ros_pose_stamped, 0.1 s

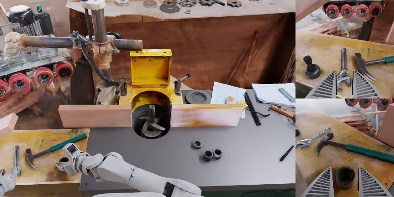R 545 335 53, 51 61 -60, 77 -64 1, 58. L 475 548 95, 78 24 -57, 30 -95 1, 36. Camera -116 -17 1030, 74 -4 -67, -5 -100 1
right_pose: {position: {x: 0.5451, y: 0.3351, z: 0.0531}, orientation: {x: -0.809, y: -0.384, z: -0.404, w: 0.187}}
right_gripper: {position: 0.0575}
left_pose: {position: {x: 0.4749, y: 0.5475, z: 0.0945}, orientation: {x: -0.876, y: -0.138, z: -0.457, w: 0.067}}
left_gripper: {position: 0.0363}

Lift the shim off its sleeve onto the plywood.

right_pose: {position: {x: 0.5402, y: 0.3311, z: 0.0551}, orientation: {x: -0.813, y: -0.382, z: -0.397, w: 0.187}}
right_gripper: {position: 0.0582}
left_pose: {position: {x: 0.4750, y: 0.5475, z: 0.0946}, orientation: {x: -0.876, y: -0.138, z: -0.457, w: 0.067}}
left_gripper: {position: 0.0379}
